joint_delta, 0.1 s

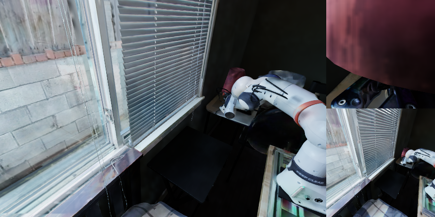R joints -29 81 -35 -66 -125 136 -3, 745 466 135, 97 22 2, 22 -97 0, 21. Camera -692 251 781, 71 48 -52, 58 -82 4

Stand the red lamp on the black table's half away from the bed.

R503496499493501498501479
